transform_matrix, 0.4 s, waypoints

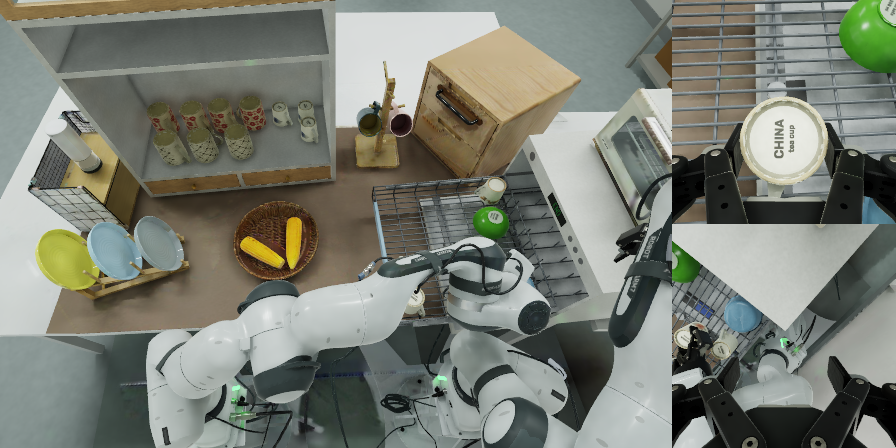R 137 -585 431, -1 0 -100, -73 -68 1, 88. L 286 -362 173, 65 -2 -76, 0 -100 2, 59. Camera -89 18 1090, 49 -2 -87, -5 -100 0
right matrix: 0.683 -0.731 -0.006 0.137 -0.731 -0.683 -0.003 -0.585 -0.002 0.007 -1.000 0.431; gripper: 0.088
left matrix: 0.760 0.001 0.650 0.286 0.015 -1.000 -0.017 -0.362 0.650 0.022 -0.760 0.173; gripper: 0.059

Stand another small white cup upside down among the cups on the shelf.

right matrix: 0.683 -0.730 -0.007 0.136 -0.730 -0.683 -0.004 -0.585 -0.002 0.007 -1.000 0.431
left matrix: 0.761 -0.006 0.649 0.285 -0.003 -1.000 -0.005 -0.359 0.649 0.002 -0.761 0.196; gripper: 0.018
